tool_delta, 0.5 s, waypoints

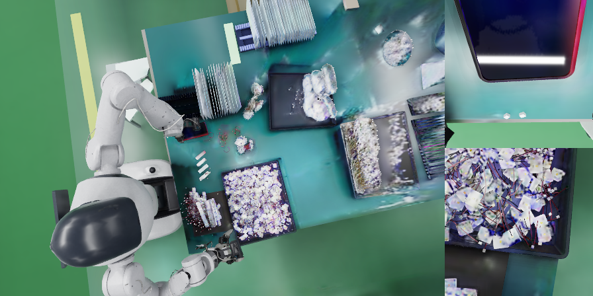R 71 1161 -301, 75 61 28, 35 0 -94, 121. L -232 1333 239, 0 100 2, 20 2 -98, 93. Camera 1373, 0 99 12, 100 0 0

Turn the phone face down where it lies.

L496503530499501495501
